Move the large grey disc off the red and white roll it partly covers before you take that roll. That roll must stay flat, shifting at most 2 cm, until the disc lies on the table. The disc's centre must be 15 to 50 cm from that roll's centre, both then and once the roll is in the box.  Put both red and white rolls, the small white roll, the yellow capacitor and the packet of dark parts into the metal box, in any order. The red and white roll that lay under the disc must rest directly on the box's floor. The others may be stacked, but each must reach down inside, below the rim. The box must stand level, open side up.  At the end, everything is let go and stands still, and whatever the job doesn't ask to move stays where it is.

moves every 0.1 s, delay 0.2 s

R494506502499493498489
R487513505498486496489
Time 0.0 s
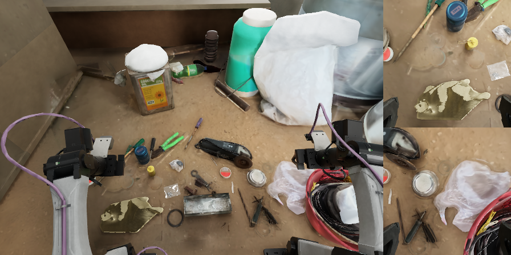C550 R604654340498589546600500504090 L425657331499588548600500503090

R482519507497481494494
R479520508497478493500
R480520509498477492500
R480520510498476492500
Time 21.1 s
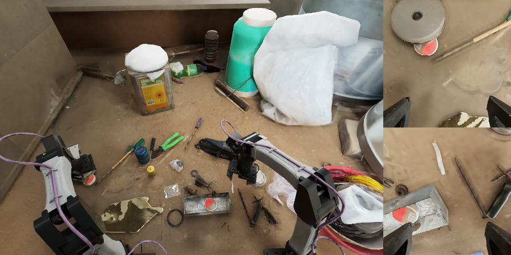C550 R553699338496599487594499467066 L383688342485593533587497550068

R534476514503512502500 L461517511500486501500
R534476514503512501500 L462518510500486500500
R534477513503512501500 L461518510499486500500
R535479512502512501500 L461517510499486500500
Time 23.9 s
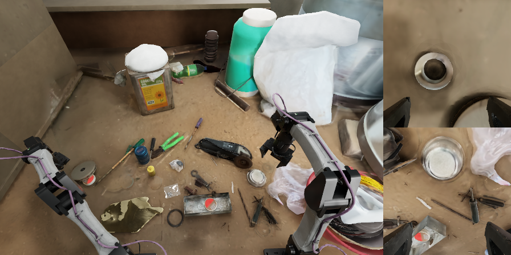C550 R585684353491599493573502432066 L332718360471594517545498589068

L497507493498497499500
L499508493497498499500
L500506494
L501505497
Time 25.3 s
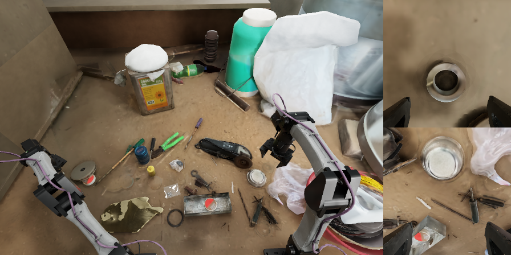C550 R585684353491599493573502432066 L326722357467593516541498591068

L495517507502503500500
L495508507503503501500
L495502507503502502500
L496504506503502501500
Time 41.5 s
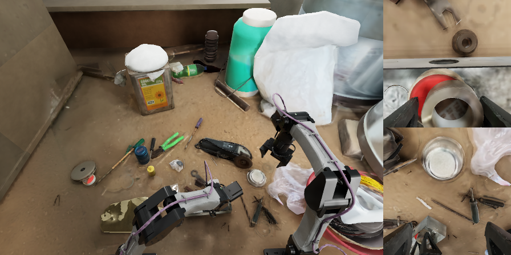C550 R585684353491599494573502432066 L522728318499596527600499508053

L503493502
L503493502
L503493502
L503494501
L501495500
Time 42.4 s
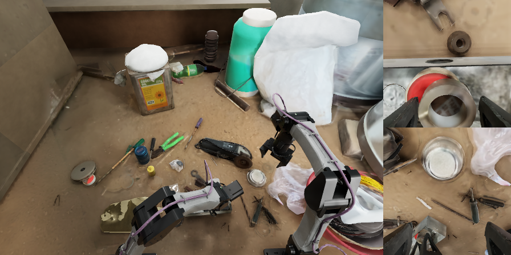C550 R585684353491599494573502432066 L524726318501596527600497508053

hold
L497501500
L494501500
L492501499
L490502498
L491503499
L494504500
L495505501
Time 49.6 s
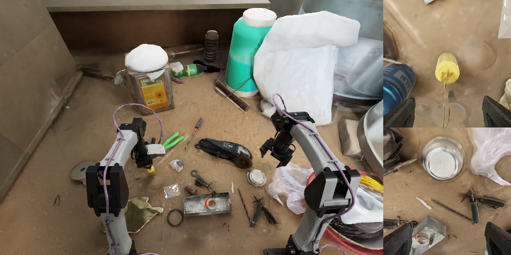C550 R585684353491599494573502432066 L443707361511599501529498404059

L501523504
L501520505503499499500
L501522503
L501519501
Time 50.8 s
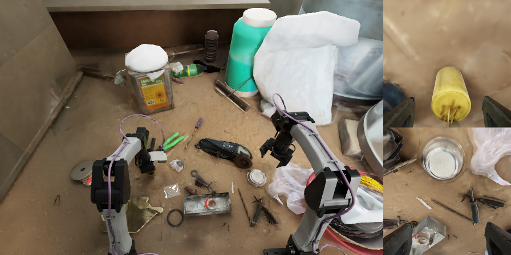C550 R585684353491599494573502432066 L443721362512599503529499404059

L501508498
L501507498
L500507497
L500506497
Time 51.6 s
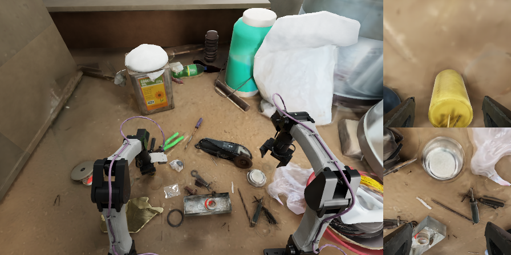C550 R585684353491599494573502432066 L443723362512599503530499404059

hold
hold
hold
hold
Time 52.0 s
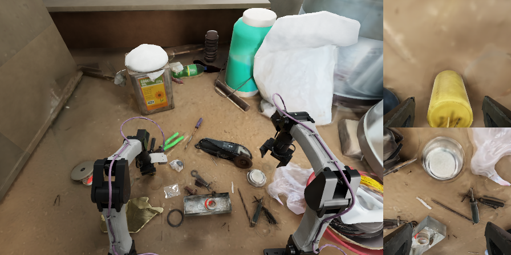C550 R585684353491599494573502432066 L443723362512599503530499405058

L500500499500500501494
L500500499500500501494
L500500500500500501488
L499499500500500500488
L499499501500501500488
L500499501500501501488
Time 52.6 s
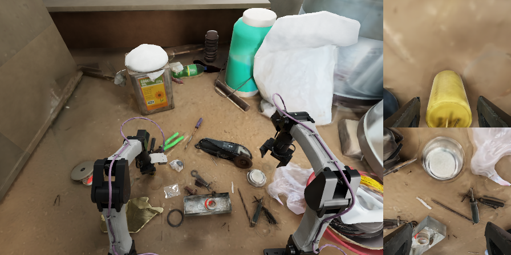C550 R585684353491599494573502432066 L443723362512599503530499405044

L500499500500501501488
L499499501500500500488
L499499501500500500494
L500499500500500500494
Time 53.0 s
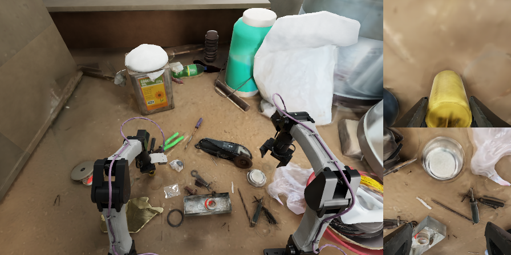C550 R585684353491599494573502432066 L443723362512599503530499405035

L501478500500500500494
L502456500500500500504
L512447495
L521446489
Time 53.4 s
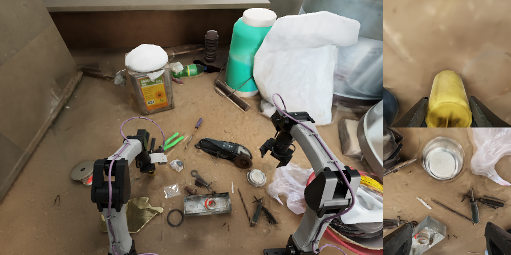C550 R585684353491599494573502432066 L444718362512599502530498405035

L530456479500498500500
L534463478501495500500
L534471480502493500500
L533477480502491500500
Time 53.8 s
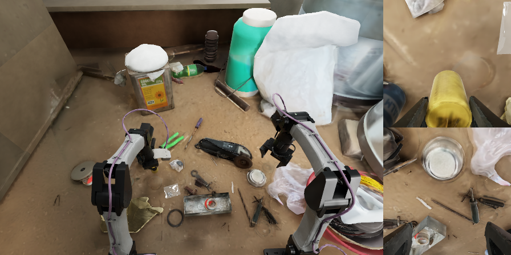C550 R585684353491599494573502432066 L454708358512599501529498404035

L532484479501491500500
L531488479501490501500
L531489481502490500500
L532489482503490500500
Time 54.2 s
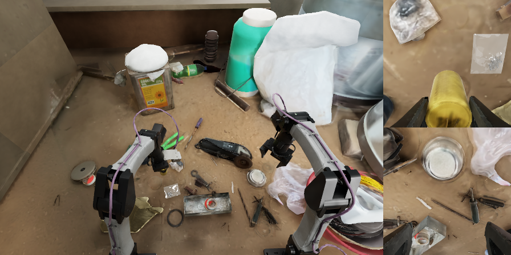C550 R585684353491599494573502432066 L464706353511599501533497406035

L532489484504490499500
L533489486505490499500
L533490486505490499500
L534490487505490499500
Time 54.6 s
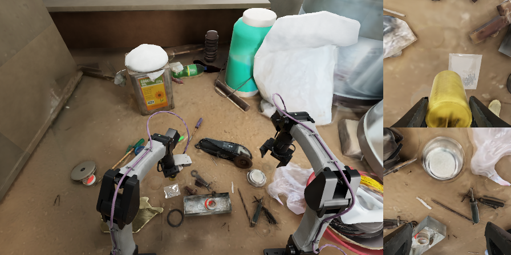C550 R585684353491599494573502432066 L476706346510600500538496408035

L534490487505490499500
L534490488505490498500
L533490488505490498500
L534490489505490498500
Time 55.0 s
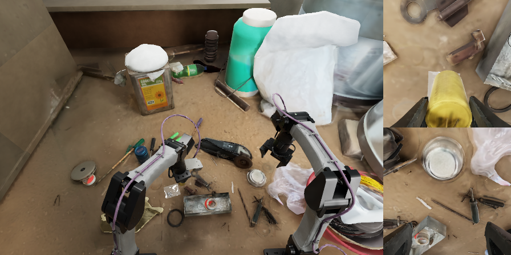C550 R585684353491599494573502432066 L487706340508600501543497410035

L535490490505490498500
L536491491505490498500
L537492492505490498500
L537496492504490498500
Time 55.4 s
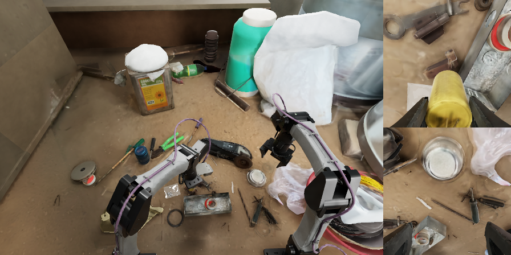C550 R585684353491599494573502432066 L499705333508600503548498412035

L537497491503490498500
L537497491503490498500
L538495491503490498500
L537495490503490499500
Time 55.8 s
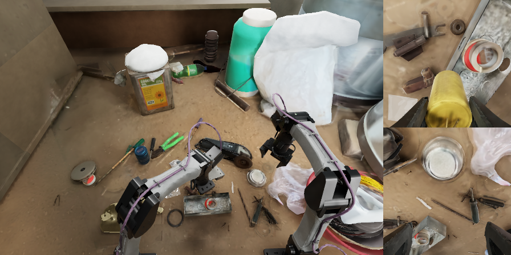C550 R585684353491599494573502432066 L511706328509600504553498415035

L533496490503490499500
L528496491503491500500
L522496493502492500500
L513496499502493500500
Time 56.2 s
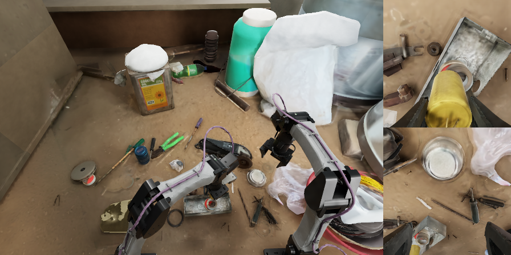C550 R585684353491599494573502432066 L524706323509599505558499418035

L510496500502494499500
L509496500502495500500
L511495499503496499500
L513495499503497499500
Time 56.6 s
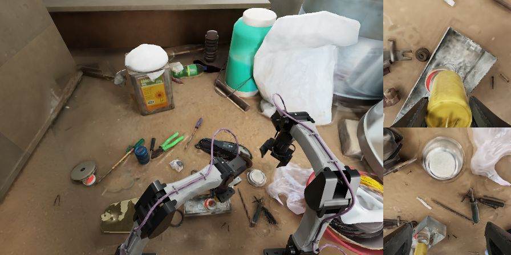C550 R585684353491599494573502432066 L527706321509599505561499421035

L511496499503497499500
L511496501503497499500
L510496501503497500500
L508496501502497500500
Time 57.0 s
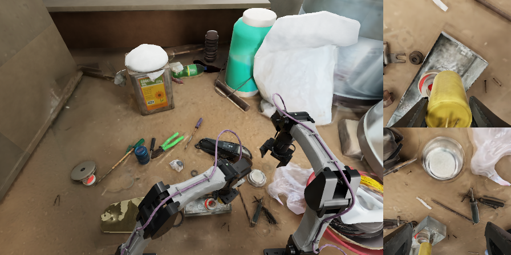C550 R585684353491599494573502432066 L530706320509599506563499422035

L506495502502498499500
L502496502502498499500
L501495503503498499500
L502496503503498499500
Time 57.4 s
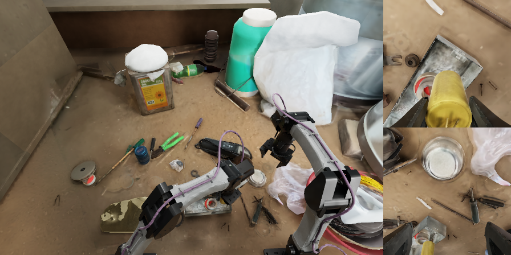C550 R585684353491599494573502432066 L532706319508599506563499423035

L502496503
L502496503
L502496502
L502496502
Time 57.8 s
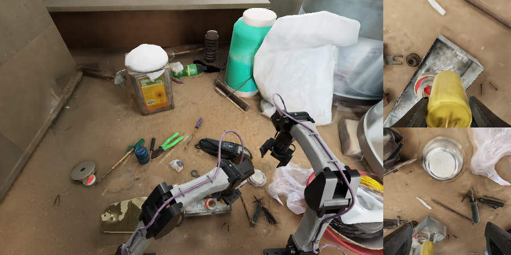C550 R585684353491599494573502432066 L531706319508599507564500423035

L501496501
L501496501
L501496500
L501496500
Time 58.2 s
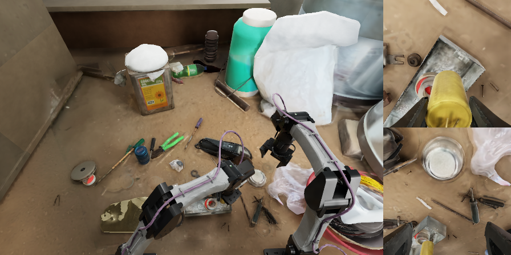C550 R585684353491599494573502432066 L532706320508599508565501424035

L500496500
L500497500
L500497500
L500497500
L500497500
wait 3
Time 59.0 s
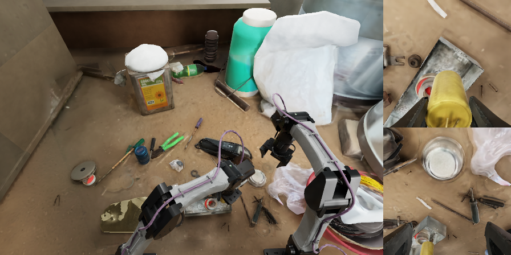C550 R585684353491599494573502432066 L532705320508599508565501424035

hold
L500512499
L501523499
L501531499
L502531500
L504528501
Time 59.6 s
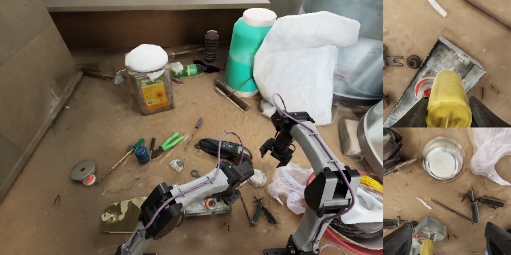C550 R585684353491599494573502432066 L531710319508599508565501424035

L505522501
L503521501
L502521500
L500524499
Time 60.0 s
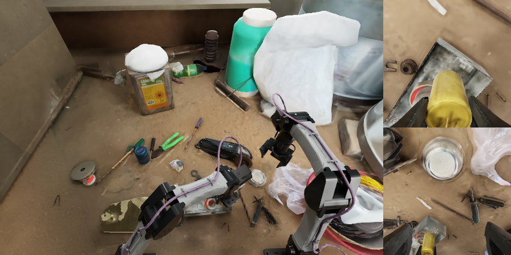C550 R585684353491599494573502432066 L532714320510599509565501424035

L499524499498500503500
L500524499498500503500
L499526498498500503500
L498529498497500503500
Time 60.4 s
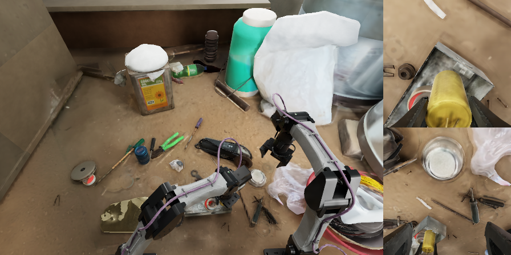C550 R585684353491599494573502432066 L533715320511599510565500424035

L497528497497500504500
L497525498497500504500
L498522498497500504500
L497521497497500504500
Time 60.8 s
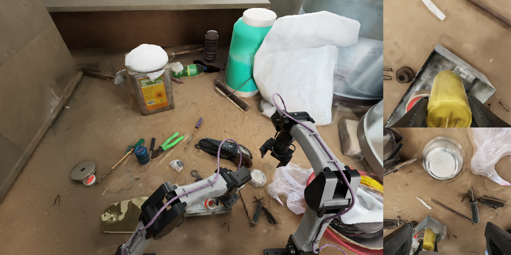C550 R585684353491599494573502432066 L533717320511599510565500424035

L497521497497500504500
L497521497497500504500
L497518497497500503500
L498511498
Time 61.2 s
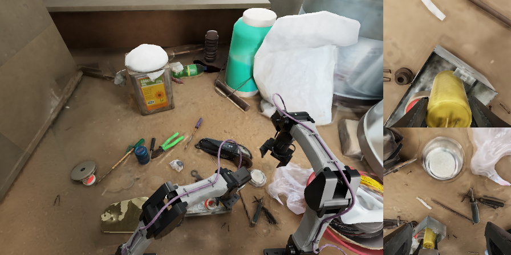C550 R585684353491599494573502432066 L533720320510599509565501424035

L499503499
hold
L500499500500500500514
L499499500500500500507
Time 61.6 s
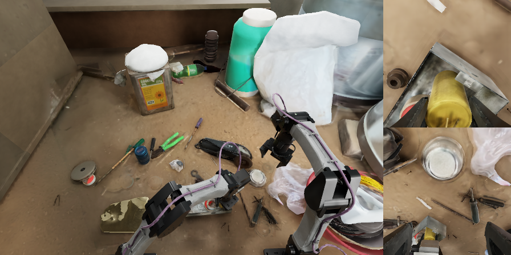C550 R585684353491599494573502432066 L532722320508599508565501424037

hold
hold
hold
hold
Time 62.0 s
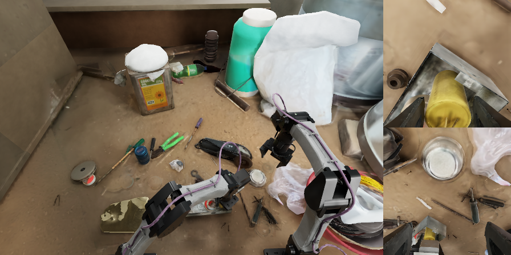C550 R585684353491599494573502432066 L532722320508599508565501424042

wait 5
L500482500
L501465500
L502449501
L503437502
L497435500
L491436497
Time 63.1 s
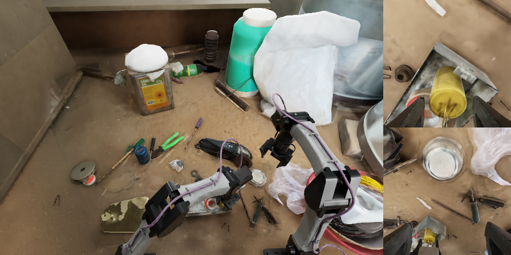C550 R585684353491599494573502432066 L534714321508599508565501424042

L475451497500496498500
L461464498500492496500
L460477499500491496500
L462485507501488492500
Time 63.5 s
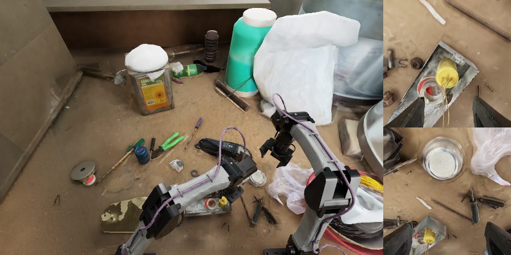C550 R585684353491599494573502432066 L529700319510599508566500424042

L467492509503487489500
L464496509503485488500
L466492511504485486500
L469490514505484485500
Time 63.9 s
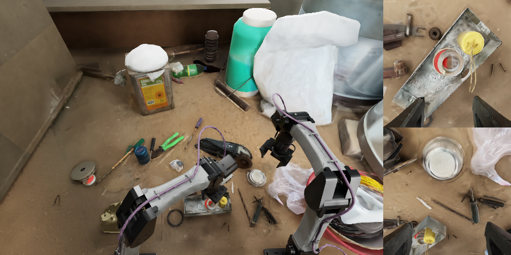C550 R585684353491599494573502432066 L513699318511599508575497434042

L469491514505485485500
L468493513505485485500
L467494513505485486500
L467493512505486486500
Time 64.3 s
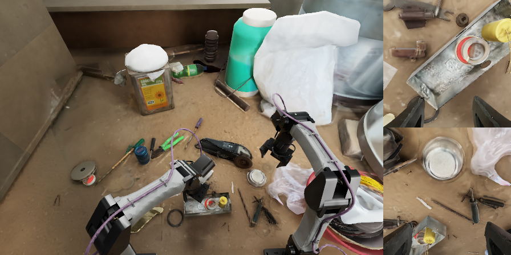C550 R585684353491599494573502432066 L498700320521597514585489449042

L468493513505486486500
L467494512505486486500
L467494512505487487500
L466494512505487487500
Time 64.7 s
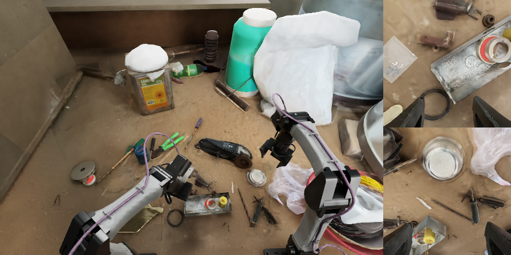C550 R585684353491599494573502432066 L486700322527594519591482462042

L466494512505487487500
L466495511506489487500
L466495510506490488500
L465495510506490488500
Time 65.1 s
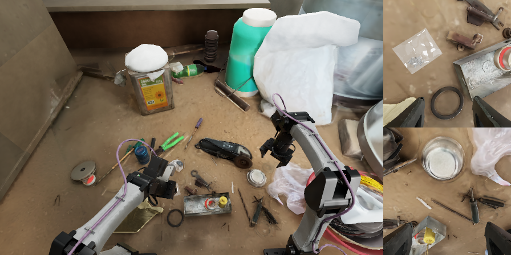C550 R585684353491599494573502432066 L471701324533590527594471482042

L466494511506491488500
L465495511506491488500
L466494510507492489500
L466494510507492489500
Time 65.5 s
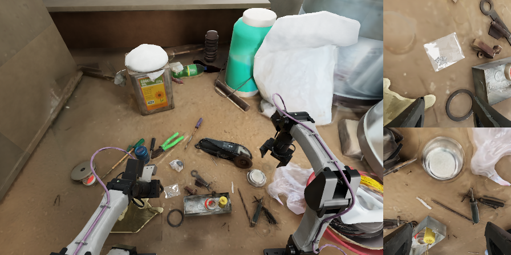C550 R585684353491599494573502432066 L458702326537586535592462498042

L466494510508492489500
L464495510508492489500
L464496510507492490500
L464497510506492490500
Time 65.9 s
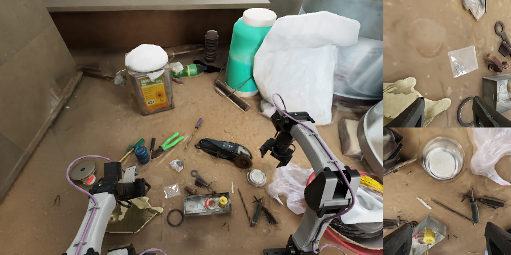C550 R585684353491599494573502432066 L446702328538582543588454510042

L464497510506492490500
L463495512507492490500
L461493514508492491500
L459490516510491491500
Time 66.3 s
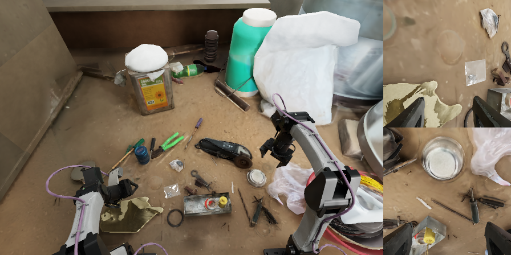C550 R585684353491599494573502432066 L434705328540578548580445523042

L458489516510491492500
L458490516509490492500
L457490516509490492500
L456491515509490492500
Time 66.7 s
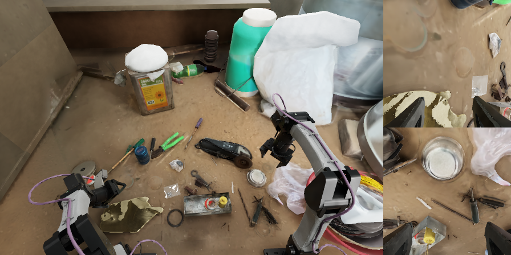C550 R585684353491599494573502432066 L419705331539572557569436534042

L455491514508489492500
L455491514508489492500
L455492514507488492500
L454493514507487492500
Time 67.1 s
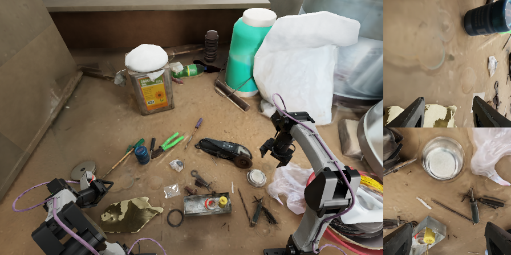C550 R585684353491599494573502432066 L405706334537567564557429541042

L453493513506487491500
L453493513506487491500
L452493512506486490500
L452494512506486490500
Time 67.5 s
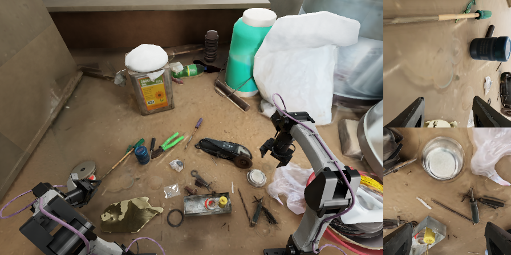C550 R585684353491599494573502432066 L393706336533564570546425547042

L452494511506486490500
L452494511506485490500
L452494511506485490500
L451495511506485490500
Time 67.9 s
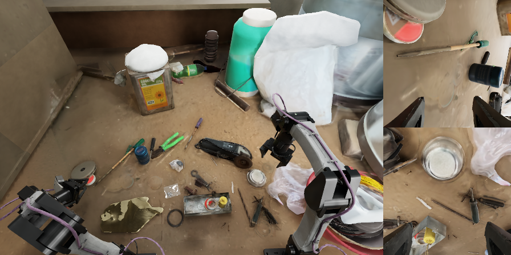C550 R585684353491599494573502432066 L377707339526559577529420552042

L451501511506486490500
L452506510505486491500
L456509509505487491500
L468505507505491494500
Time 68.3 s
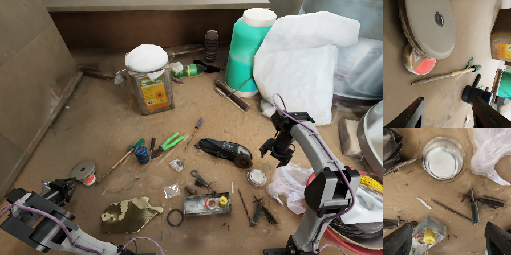C550 R585684353491599494573502432066 L365709341520556581515417554042

L479507506505495497500
L487510505505498499500
L490513505504500500500
L491515504504500500500
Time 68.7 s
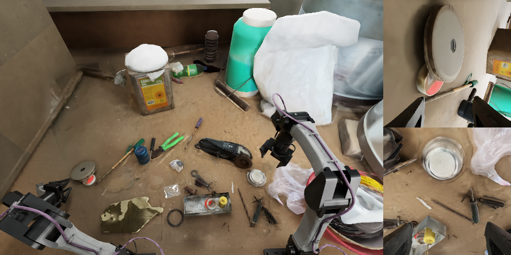C550 R585684353491599494573502432066 L358713343516554582507416554042

L492512503504500501500
L492508503504500501500
L494507502504500501500
L495509502503500500500
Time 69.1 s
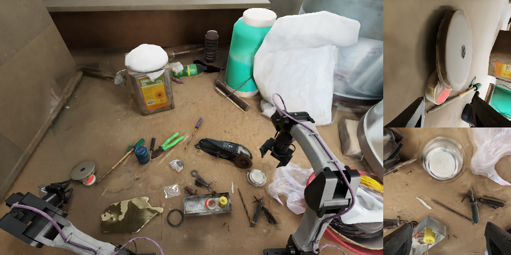C550 R585684353491599494573502432066 L357718343516554583507416554042

L496510501503500500500
L497511500503500499500
L498509500503501499500
L498506500
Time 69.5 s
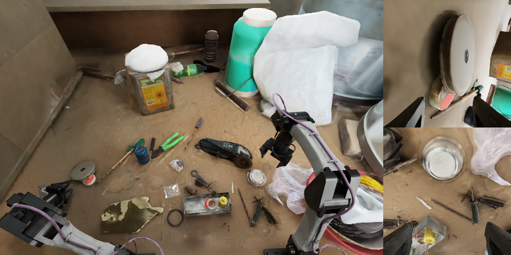C550 R585684353491599494573502432066 L356720344515554583507416553042

L498504500
L498501501503501500500
L498501501503501500500
L497501501503501500500
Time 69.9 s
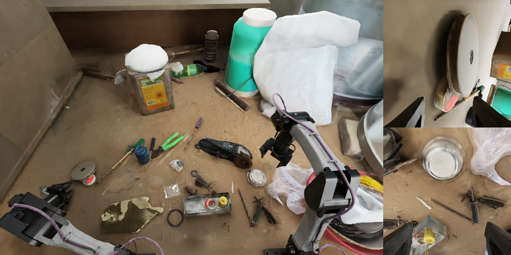C550 R585684353491599494573502432066 L356721343516554583507416553042

L497500501
L497499501
L497496501
L497496502
